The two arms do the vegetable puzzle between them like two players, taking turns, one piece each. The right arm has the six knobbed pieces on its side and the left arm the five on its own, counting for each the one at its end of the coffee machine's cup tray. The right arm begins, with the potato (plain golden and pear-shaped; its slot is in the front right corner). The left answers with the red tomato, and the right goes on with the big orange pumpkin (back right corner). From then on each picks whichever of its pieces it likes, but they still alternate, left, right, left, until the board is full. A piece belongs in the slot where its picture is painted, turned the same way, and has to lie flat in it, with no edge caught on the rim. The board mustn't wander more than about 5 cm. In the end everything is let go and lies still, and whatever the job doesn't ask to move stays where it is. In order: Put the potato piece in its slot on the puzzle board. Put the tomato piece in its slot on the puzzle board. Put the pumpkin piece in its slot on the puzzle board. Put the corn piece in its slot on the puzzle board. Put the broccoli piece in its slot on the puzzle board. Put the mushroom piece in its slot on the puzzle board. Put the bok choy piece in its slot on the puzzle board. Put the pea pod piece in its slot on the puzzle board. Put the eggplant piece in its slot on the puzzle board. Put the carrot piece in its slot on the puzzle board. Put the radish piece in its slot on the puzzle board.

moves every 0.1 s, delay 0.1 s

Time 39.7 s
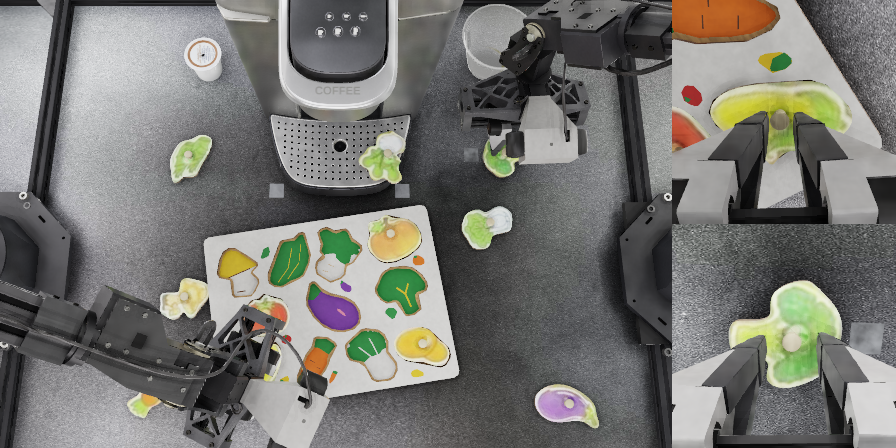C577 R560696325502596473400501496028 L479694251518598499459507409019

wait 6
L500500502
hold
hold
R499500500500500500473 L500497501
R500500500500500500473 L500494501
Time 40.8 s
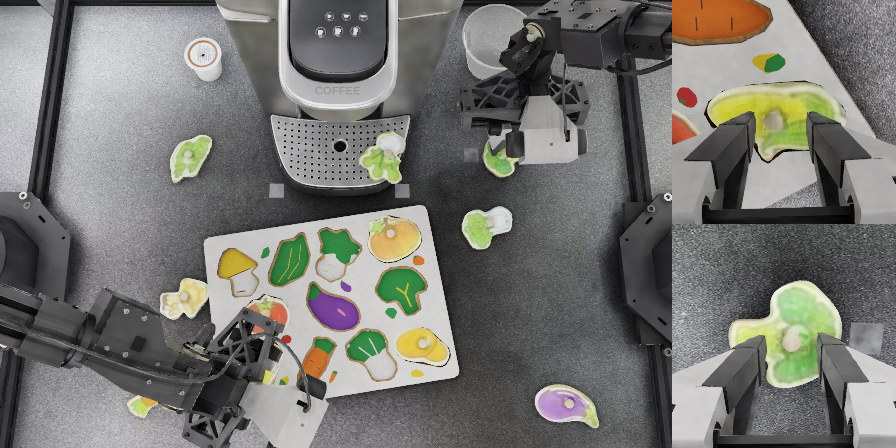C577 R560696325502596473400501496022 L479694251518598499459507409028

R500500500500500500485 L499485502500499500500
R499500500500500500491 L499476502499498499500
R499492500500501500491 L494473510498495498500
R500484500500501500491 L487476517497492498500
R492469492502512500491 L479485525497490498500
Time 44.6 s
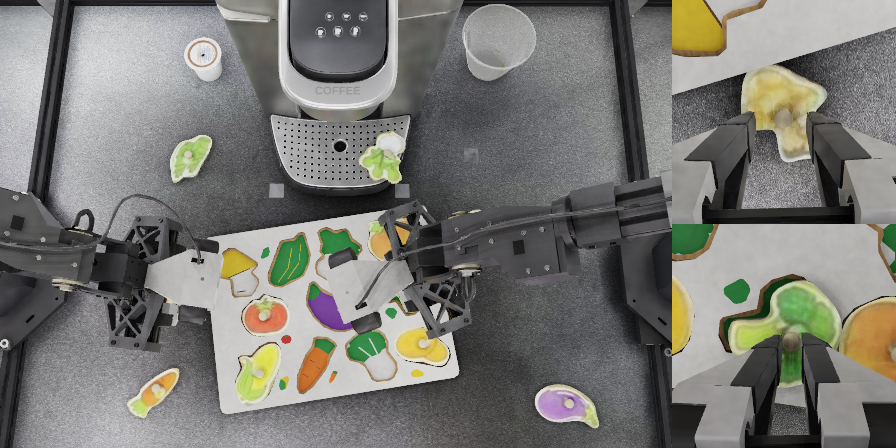C577 R523694280483599499463494593010 L454695277524597497489500401028

R502503498 L499503499
R502503498 L500501498
R502503498
R502503498
R502503498
R500503493500497499491
R498503489500495499491
R498502489500496499491
R500502491500497499491
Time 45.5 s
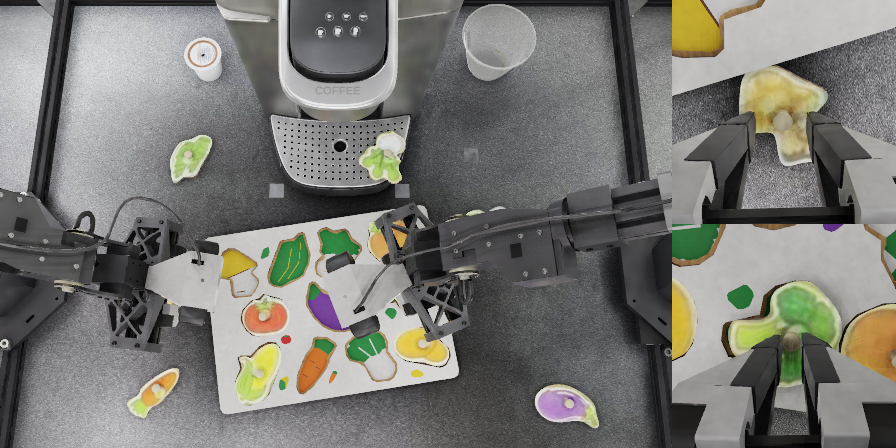C577 R522694279483599499461494592010 L454696276524597497489500401028

R501502493
R501502495
R501501495499498499520
R502501495499498499520
R501500496500498500515
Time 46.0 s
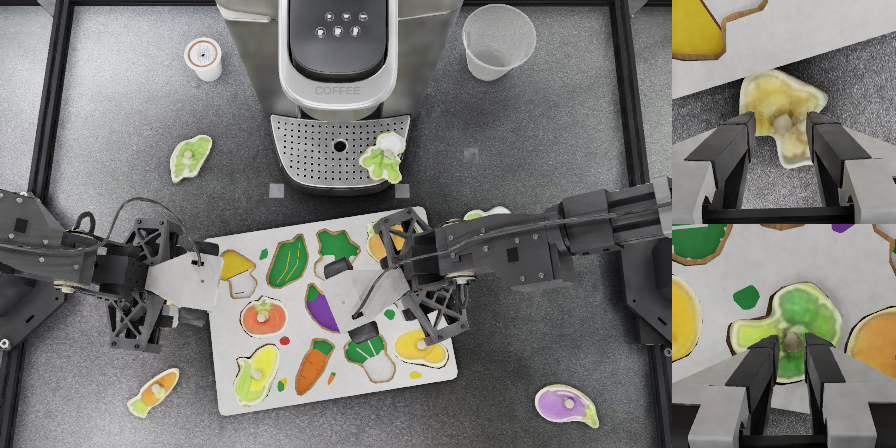C577 R522694278484599498459495591020 L454696276524597497489500401028

hold
hold
hold
R500499502
R499499502
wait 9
R500496504498503504500
R501493508496505508500
R502494507494506510500
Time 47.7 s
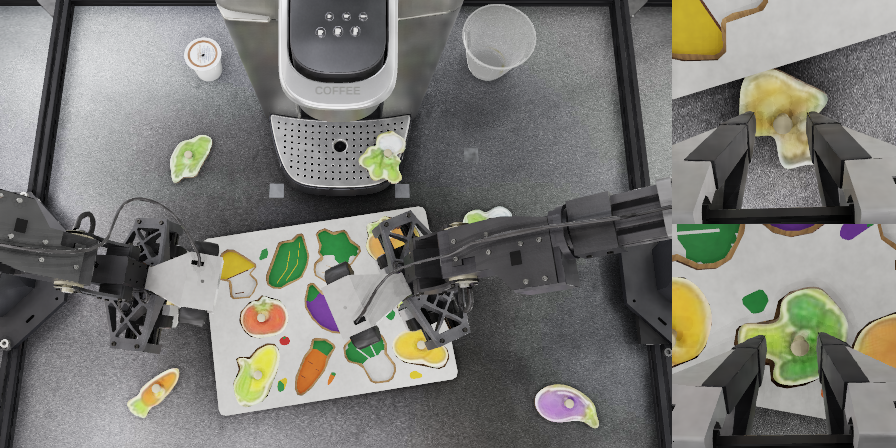C577 R522693277481598497459495591028 L454696276524597497489500401028

R503498504494507510500
R504504500496504506500
R504509499498502502500
R504512500
R504512500
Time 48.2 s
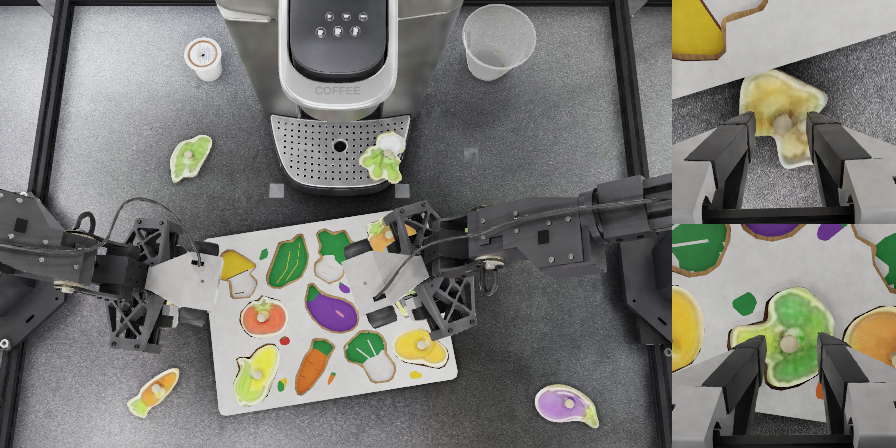C577 R521692278469595493465496594028 L454696276524597497489500401028

R505512501
R506510501
R506509501
R505508500
R505508500
R505507500
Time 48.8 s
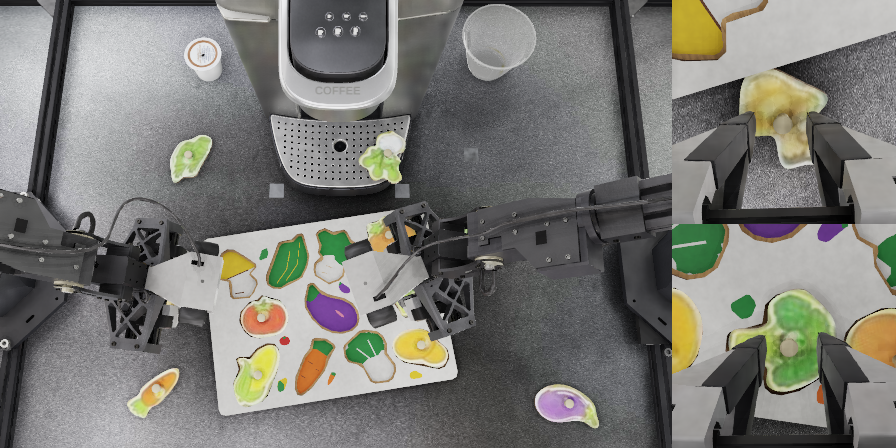C577 R521693278469595493465496594028 L454696276524597497489500401028

R504506500
R502504500
R501502500
hold
hold
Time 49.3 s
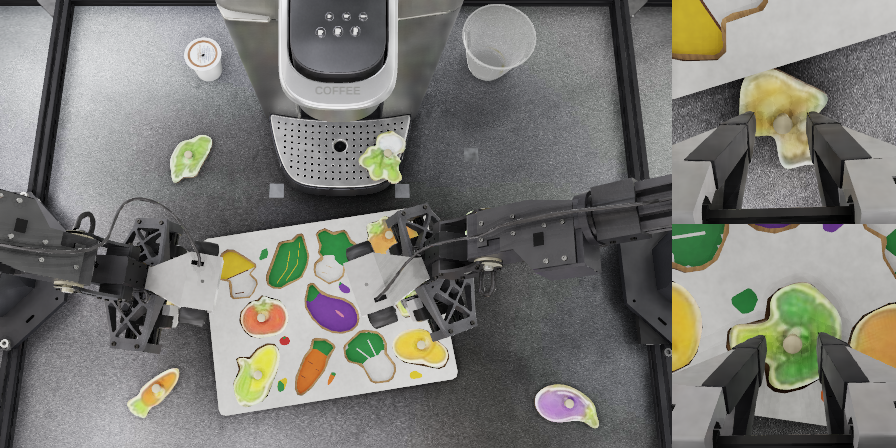C577 R522695278470595493466496594028 L454696276524597497489500401028

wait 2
R500500500500500500472
R500500501500500500472
R500499500500500500485
R500500500500500500491
R500500500500500500491
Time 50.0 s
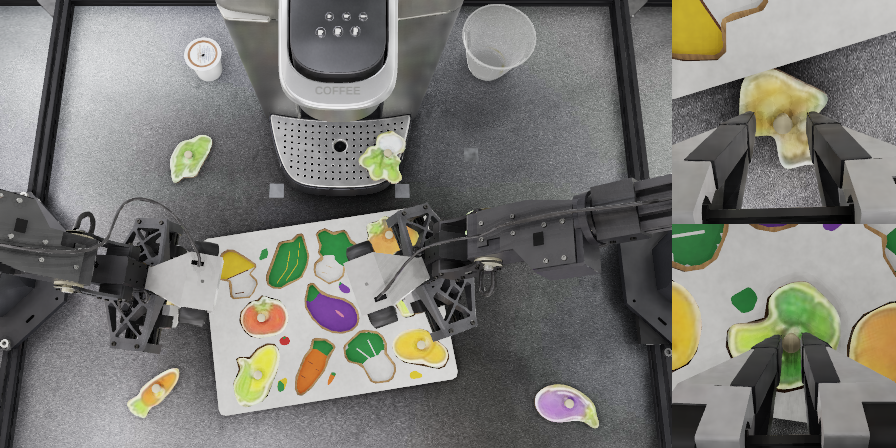C577 R522695278470595493466497594010 L454696276524597497489500401028

R500499500500500500491
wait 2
R500493500
R500488500
R503472504503500495491
R504458506506501490491
R502476506507501490491
R500501504507500492491
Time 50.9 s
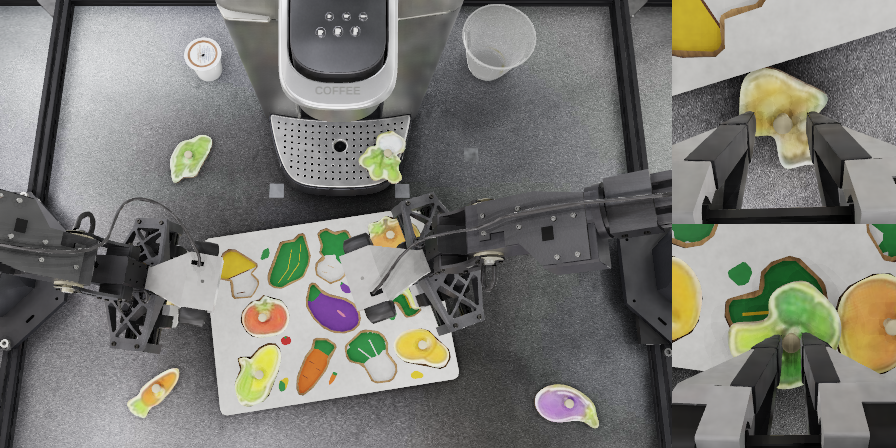C577 R525688281480598497467496594010 L454696276524597497489500401028

R495513497504499496491
R491513493
R491505493
R492500494
R494497495
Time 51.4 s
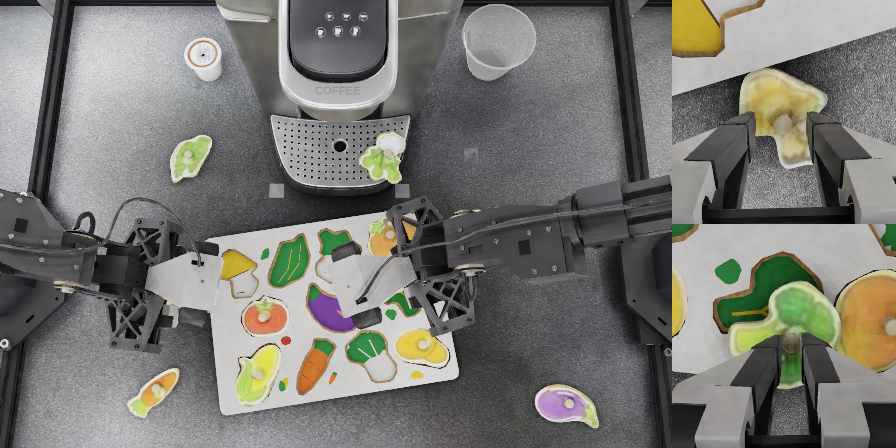C577 R526692281487599502467494594010 L454696276524597497489500401028

R494497495
R494496495
R494496496
R496497497
R498499498
hold
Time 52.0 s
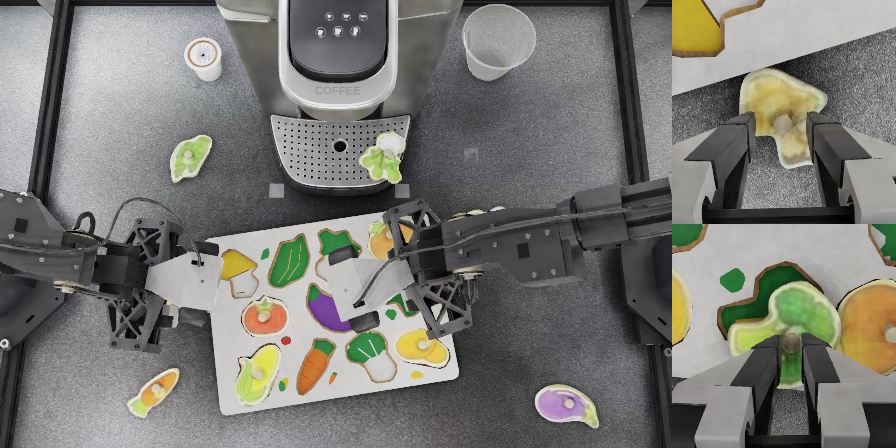C577 R524691280485599502466493594010 L454696276524597497489500401028

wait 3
R499505498500499501491
R499510497500498502491
R501510497
R504508497
R505506499
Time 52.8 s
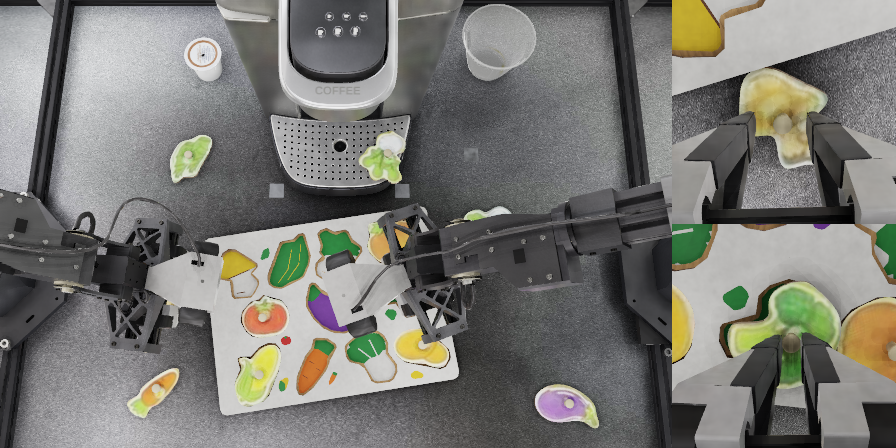C577 R522693279482598501466493594010 L454696276524597497489500401028

R505504499
R505504501
R505504501
R504503500
R505503501
R505502500
R503501500
R501502495500498499491
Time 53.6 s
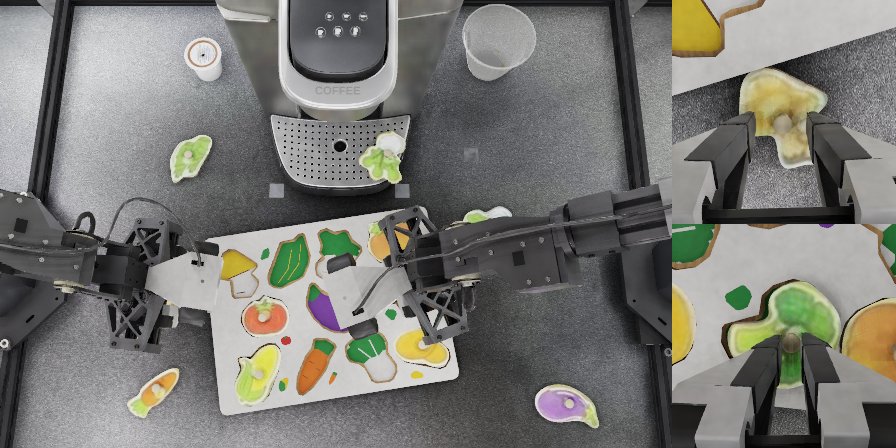C577 R523694279483598501465493593010 L454696276524597497489500401028

R498501490500496499491
R498502491500497499491
R497500491
R498501493
R497499494
R497499496499499501520
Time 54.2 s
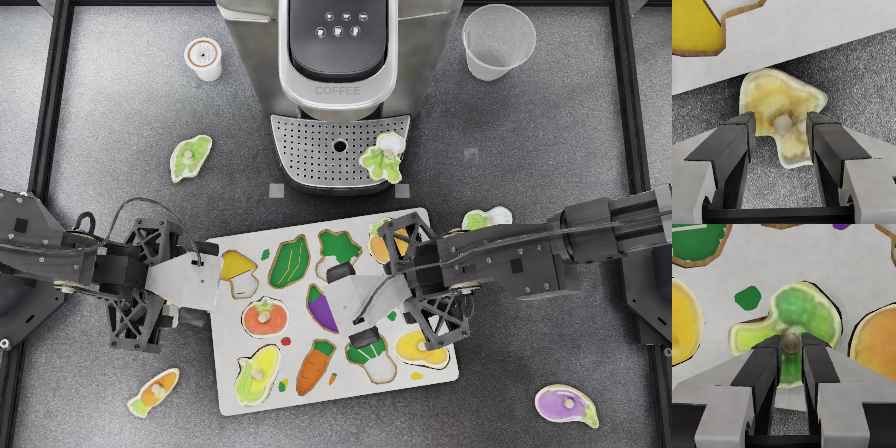C577 R523695278484599502463493592010 L454696276524597497489500401028

R497499496499499501520
R497499497500499500515
R496497500
R497498501
R498499502
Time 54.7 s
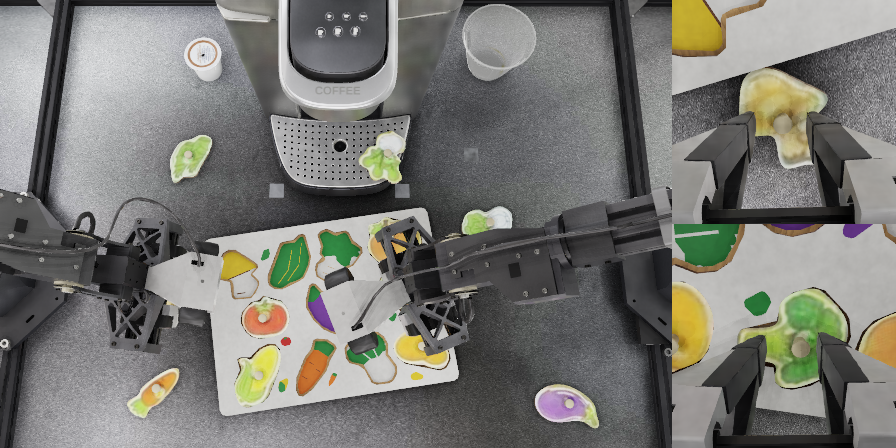C577 R523695276484599501461493592028 L454696276524597497489500401028

R499499502
R499499502
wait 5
R500495501 L499500500500500500472
R500490500 L499500500500500500472
R503481503499495501500 L500500500500500499485
R505472505498489502500 L500500500500500500491
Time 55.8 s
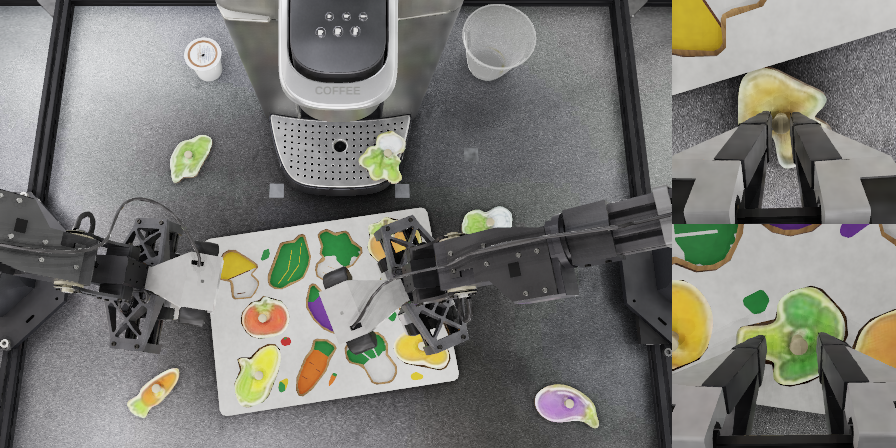C577 R523693276485599501460493591028 L454696276524597497489500401009

R510475511497484502500 L500493501500499499491
R517482515497481502500 L500487501500498499491
R522492517497480500500 L501481500500490499491
R523496516497480500500 L502479500501481499491
R524500515497480499500 L507476502502472497491
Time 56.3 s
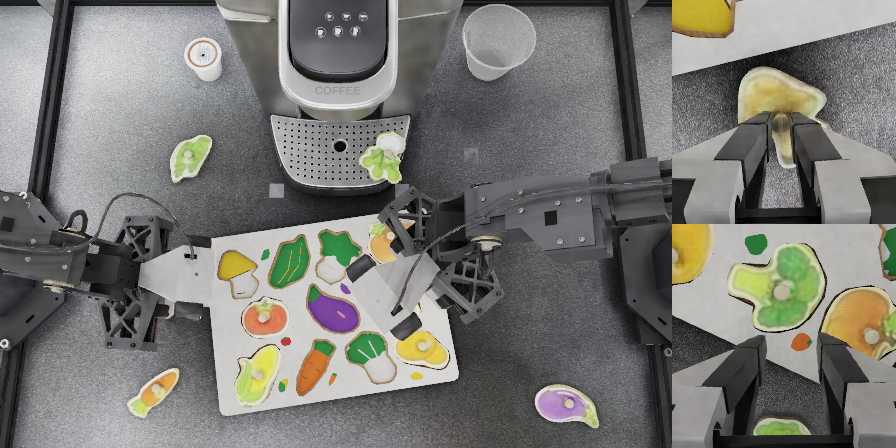C577 R527684282483598493435494575028 L452693277523597499498499400009

R523502514496480499500 L509475504503466497491
R523503514496479499500 L513478509504459497491
R523502514496478499500 L517481513505455497491
R525503515496477498500 L518488517506451499491
R527503516496477497500 L519492519506449500491
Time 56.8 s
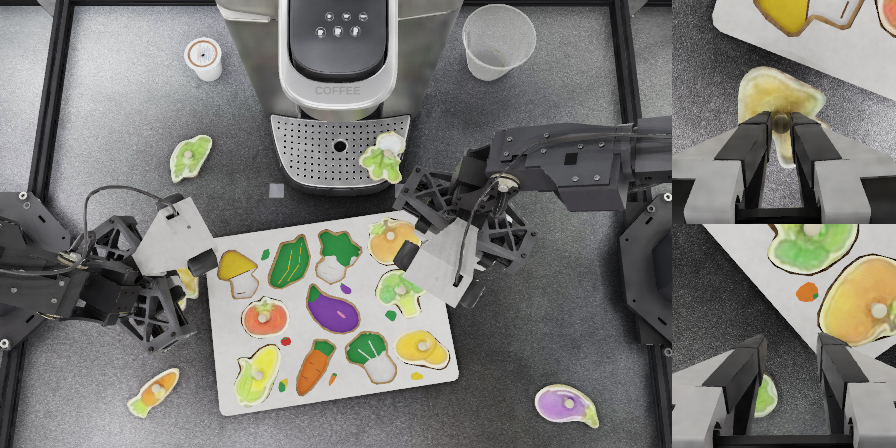C577 R535684289487598483412496546028 L455685280519596518559504420009

R530504519495477497500 L521496520505449501491
R533503520495476497500 L522499521505449502491
R534508519496483497500 L525507517504457501491
R532510517497491497500 L525514511503466501491
R523513508498497498500 L522516503501481500491
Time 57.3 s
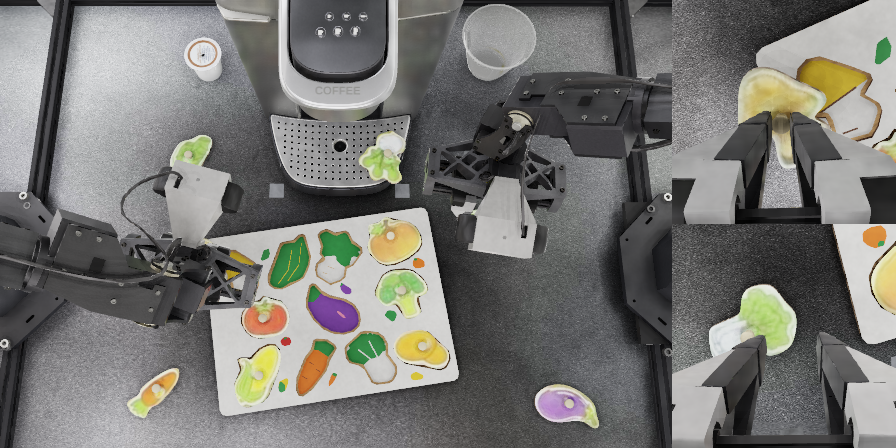C577 R546685299496597476401499514028 L463687287497595532598510482009

R516514501 L517514499500492500491
R509510496 L511506499
R507507495498500498500 L508500500
R506505496498500498500 L506497501
R506505495498500497500 L505497501
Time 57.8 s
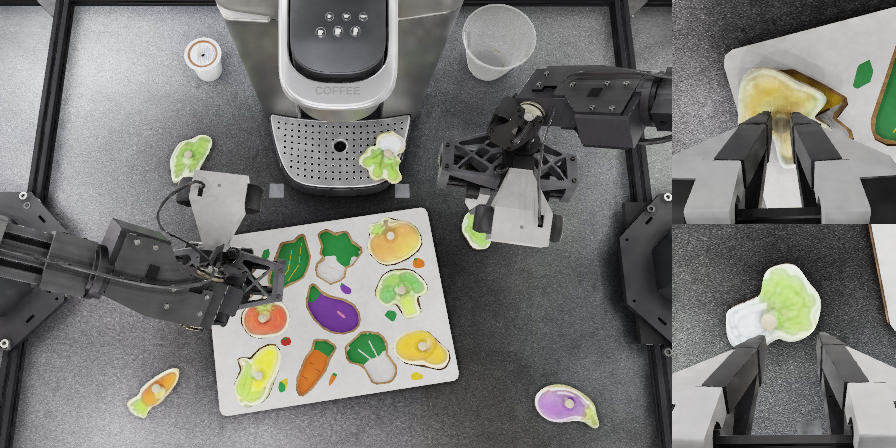C577 R550687302496597476401499512028 L467692286492594532599511493009

R506505495498500497500 L504496501
R506505496498500498500 L504496501
R505503496 L504497501
R503502497 L502498501
R502501499 L501498502
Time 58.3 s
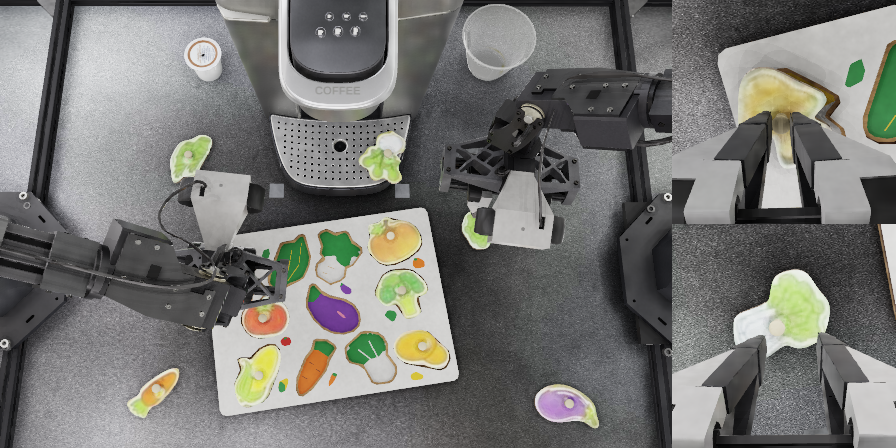C577 R551689301498597474401501512028 L468691286493594532599510493009

L500499502
hold
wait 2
R502507501 L502505499
R503514502 L503511499500502500491
R503517502 L502510498
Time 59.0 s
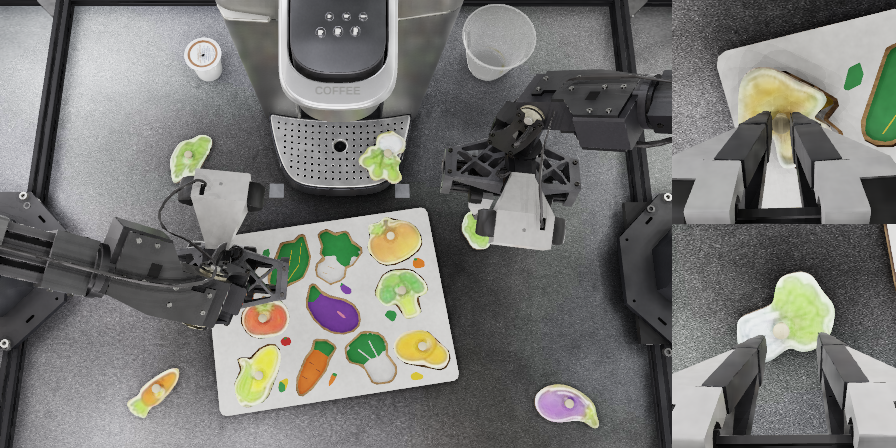C577 R552690300498597474401501512028 L468692286493594532599510494009

R503516500 L501507498
R503513500 L499505498
R502510500 L499503498
R501505500 L499502498
R501502500 L499503498
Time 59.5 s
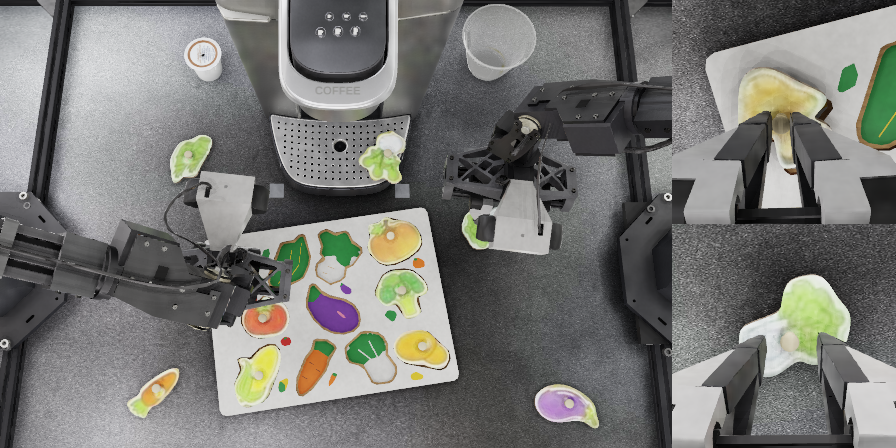C577 R553696300498597474401501512028 L469693286493594532599509493009

L499502498
L499501498
hold
hold
L503501495500502500491
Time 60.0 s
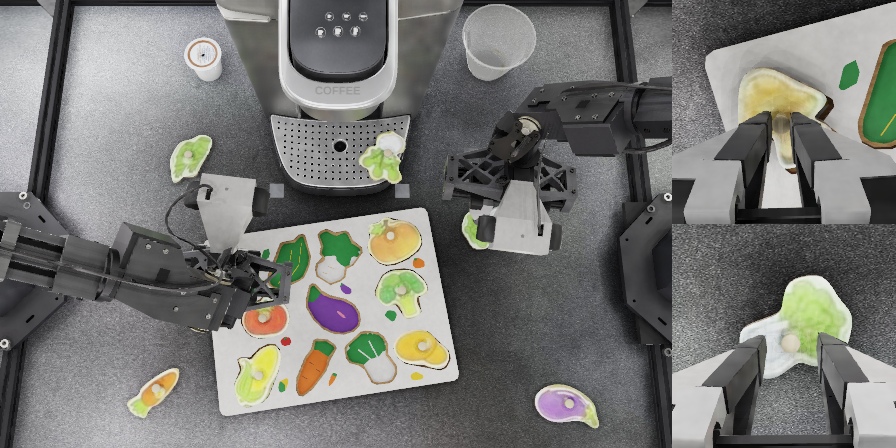C577 R553696300498597474401501512028 L469694286493594532599510493009

L505501490499504500491
L505500490499503500491
L503499495
L501499497
L502499498
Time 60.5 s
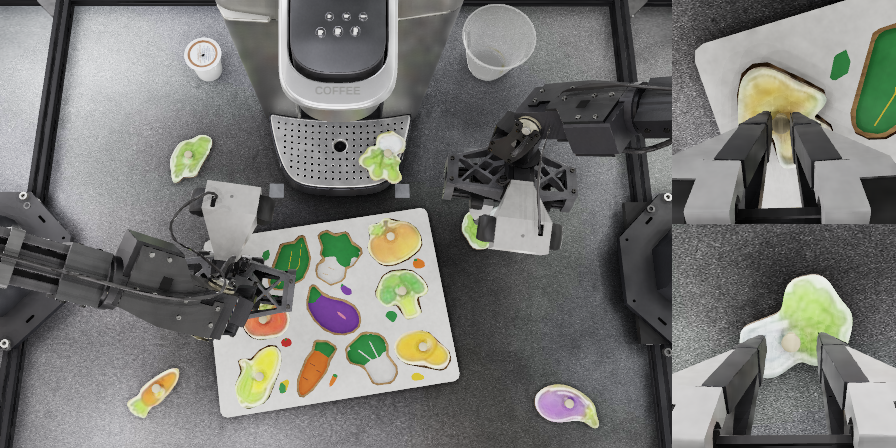C577 R553696301498597474401501512028 L470694284494594532599510490009

L501499498500501500520
L500500498500501501520
L501500498500501500515
hold
hold
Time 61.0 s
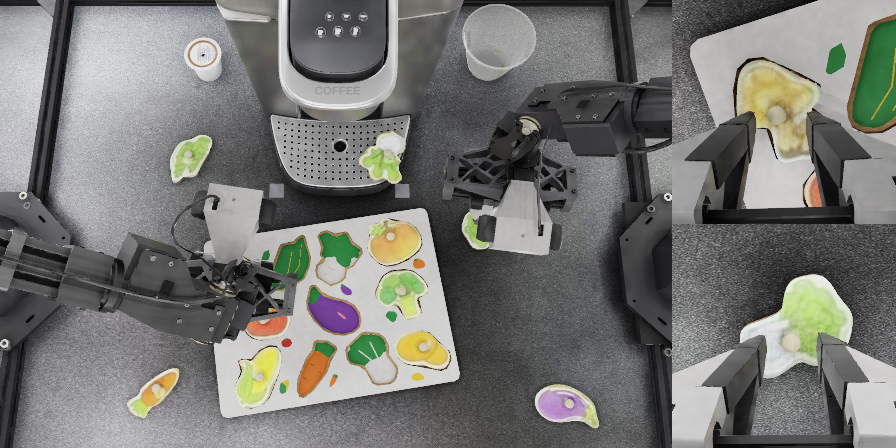C577 R553696301498597474401501512028 L470694283494595532599510489028

hold
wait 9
R500500500500500500472 L499496500
R499500500500500500472 L499493500
R500501500500500499485 L500483502499498500500
R500501500500500499491 L500473504499495499500
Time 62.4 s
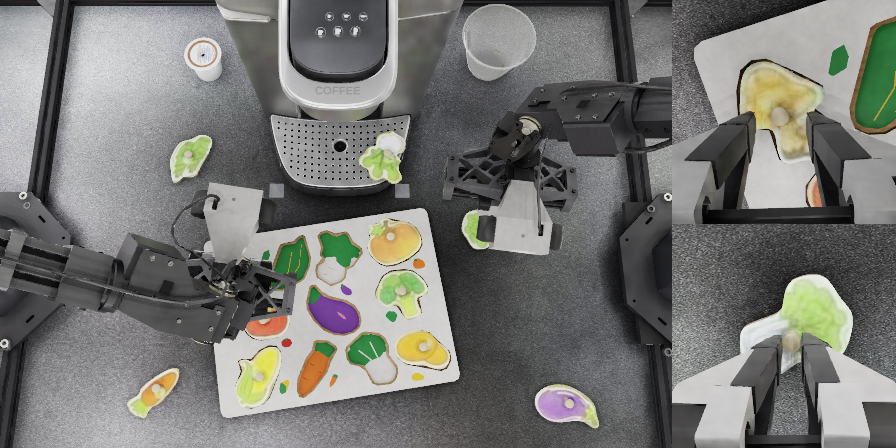C577 R553696301498597474401501512010 L470693283493594533599511489028

R500493500500500500491 L496473515499490498500
R500485500500501500491 L492478526498486497500
R492470494501511501491 L489486534498482496500
R484460488502521502491 L484493536498480497500
R473468474503529502491 L482498537498479497500
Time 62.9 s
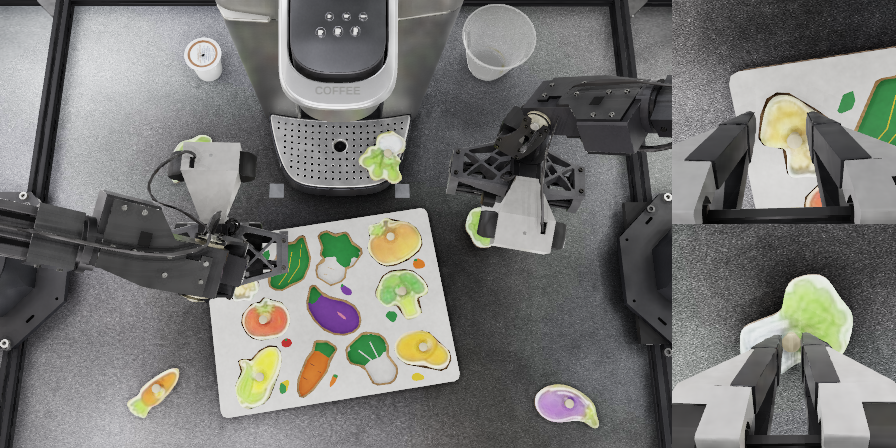C577 R553690300496597475402502521010 L468685292491595530600508506028

R464481463503533503491 L483500537498478497500
R462492461503533503491 L483500537499478497500
R463495463504532504491 L483500536499478497500
R465496467504531503491 L483501536499479497500
R466497468504530503491 L483501536499480497500
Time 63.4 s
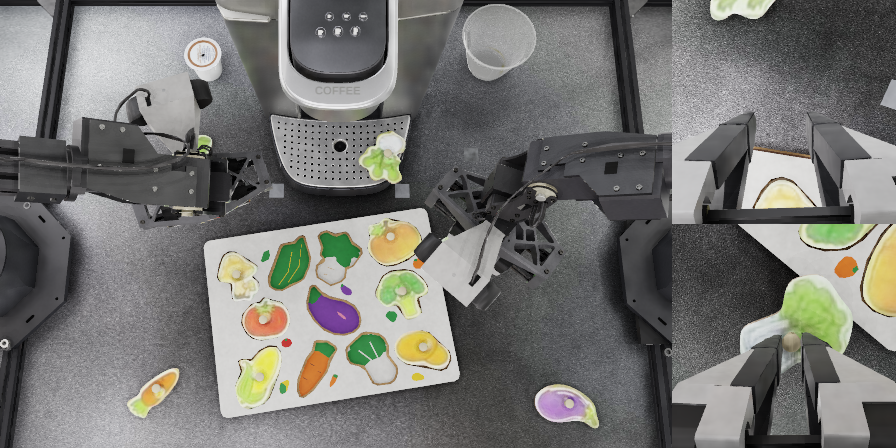C577 R541684285485598486428499569010 L461685309487596525593504537028

R465497468504529503491 L482501536499483497500
R465497468504529502491 L483503535499485498500
R463498463504529502491 L484506529499490499500
R460499460504529502491 L486509522499495499500
R460507459503523502491 L490512511
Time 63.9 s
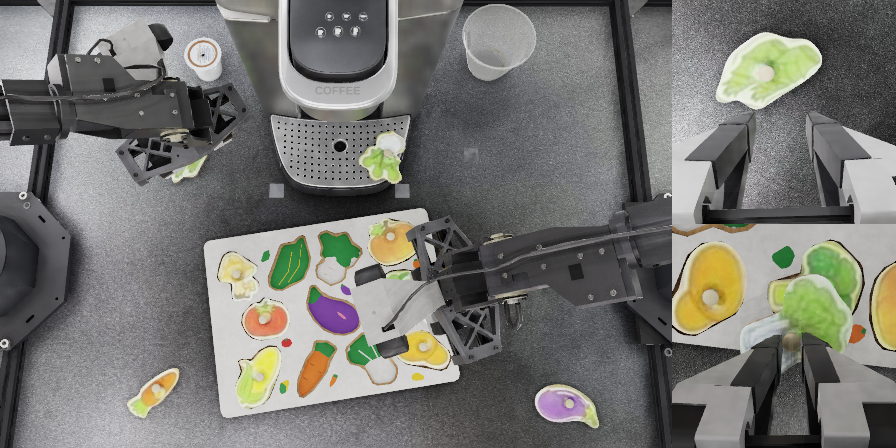C577 R528685271482598502472493596010 L455685324486597521583500556028

R462514461503517501491 L493513503
R471514473502508502491 L495510499
R480512482501502502491 L496506499
R487504491500500503491 L496505499
R491499495499500503491 L496504499
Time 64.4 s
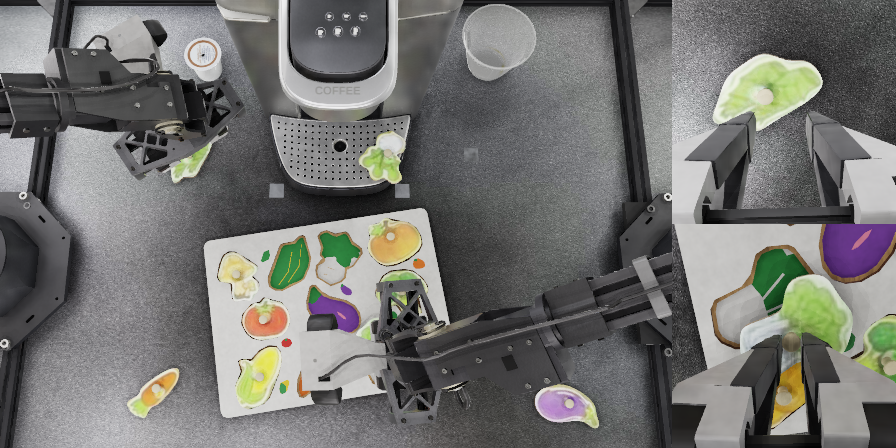C577 R517692260484598509492489599010 L454688326486597521583499556028

R492495495499500504491 L496504499
R493495496500500503491 L496504499
R494495497 L497503499
R494494496 L498502500
R494494495
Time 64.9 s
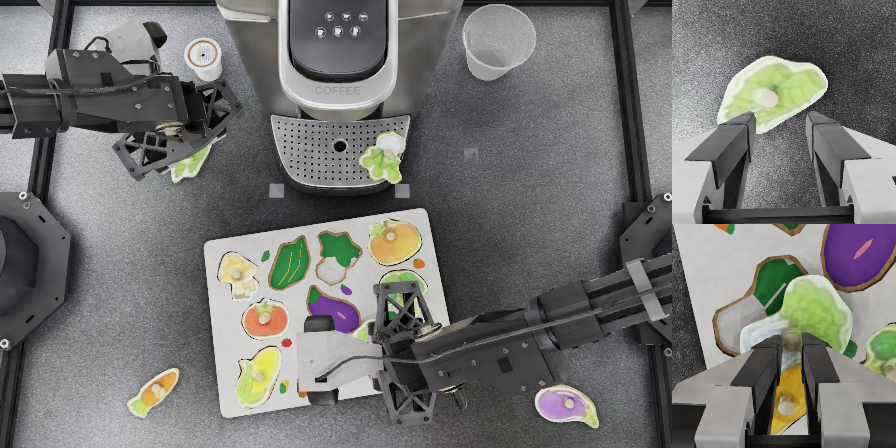C577 R516692260483598509492489599010 L453688326485597520583501556028

R497497497
R498498498
hold
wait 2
R499505497500499501491 L498506500
R500512494500498500491 L497512501
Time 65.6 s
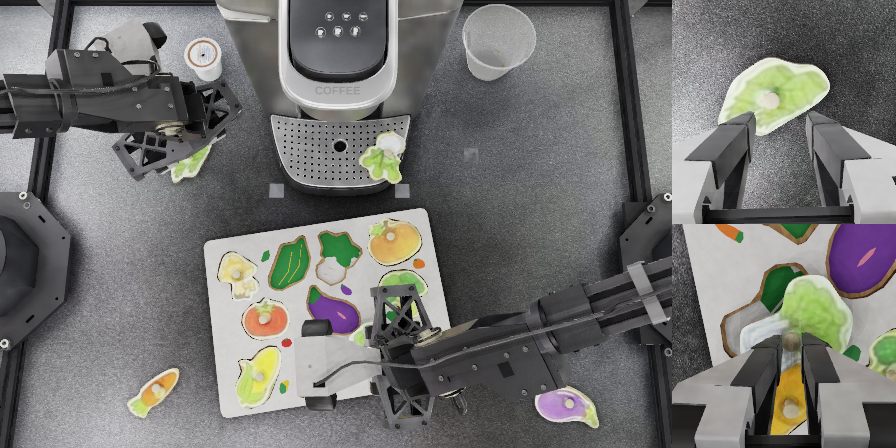C577 R515692259481598509492489599010 L453689326485597520583501556028

R501512493 L497515500
R502509495 L497515499
R502505498 L498512499
R501503500 L498510499
R501503500 L499506499
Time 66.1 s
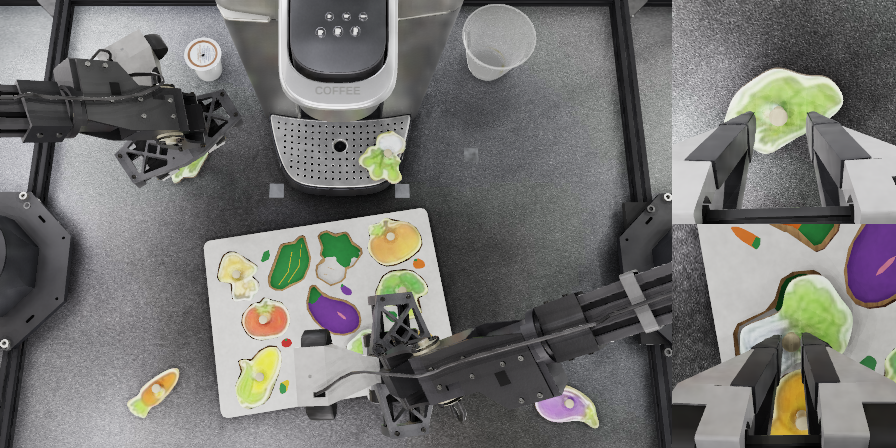C577 R515694257480598509490489599010 L451695326485597520582501557028

R501503500 L499503499
R501502500
R501502500
R501502500
R501502500
R499501495500498500491
R498501490500497500491
R499501490500497500491
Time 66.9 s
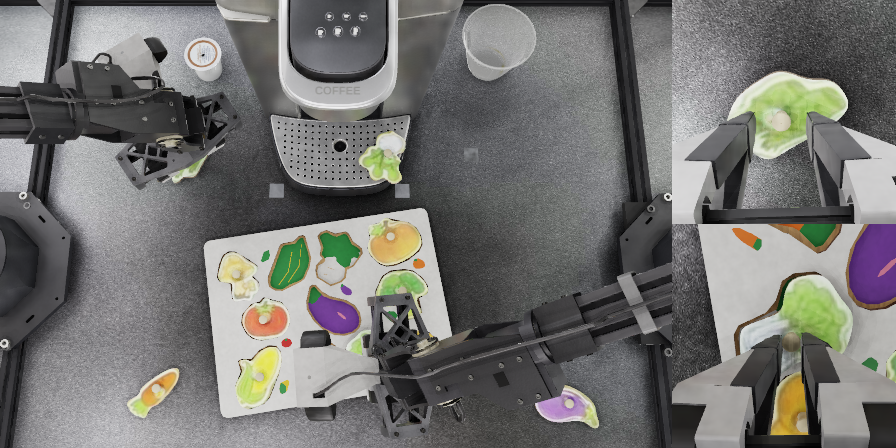C577 R514694256480598509490489599010 L451696326485597520582501557028

R500501492
R501501495
R500500495
R501500495499498500520
R501500495499498500520
R501500496500499500515
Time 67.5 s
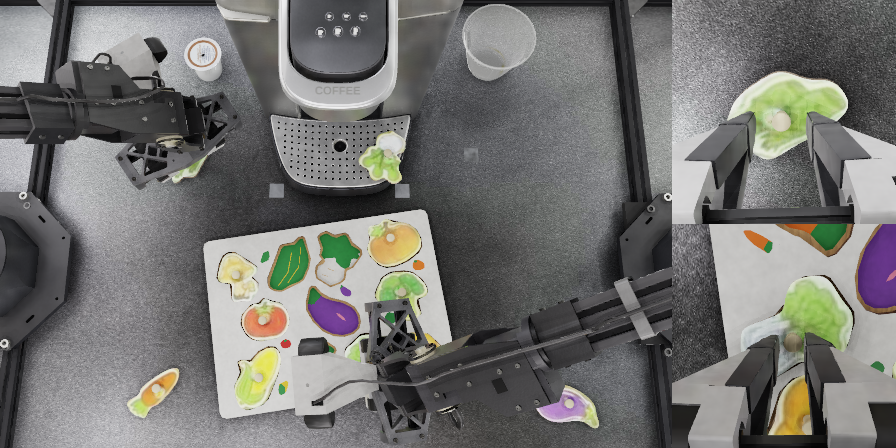C577 R514694254480598508488489599020 L451696326485597520582501557028

hold
R499499503
R499500503
R499500503
R499500502
R499499502
R499499502
hold
R499499502
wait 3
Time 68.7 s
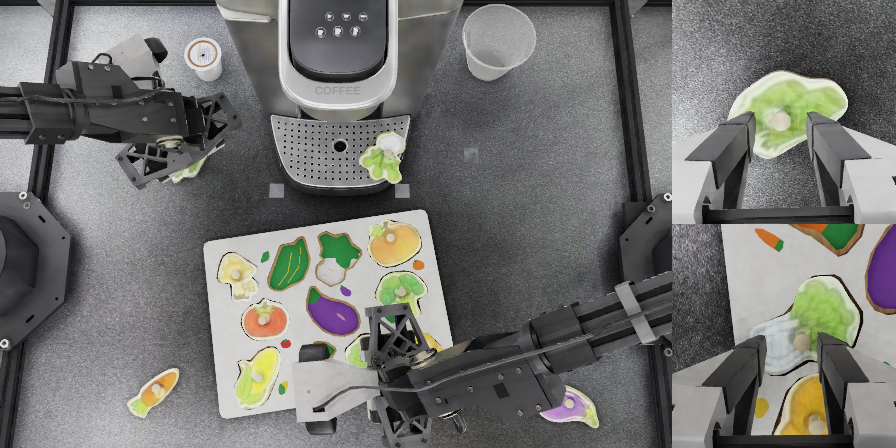C577 R514695254480598508487489599028 L451696325485597520582501557028

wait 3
R500496500 L500499501501500500472
R500491500 L500500500500501500472
R503480500499492500500 L500500501500501501485
R506470498499485501500 L501499500500500500491
R517473495498476501500 L501492500500501500491
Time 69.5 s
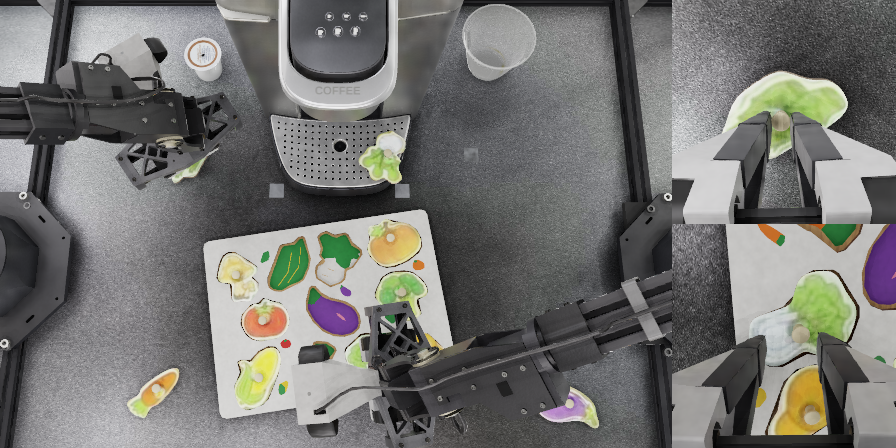C577 R515691253480598507482490598028 L451696326485597520582501557010

R528482493498471500500 L500486500500502500491
R533492494498470500500 L504474498500516499491
R533497493498470500500 L507466497499529498491
R531501493498470499500 L511469488499540498491
R530503493498471499500 L514478478498546498491
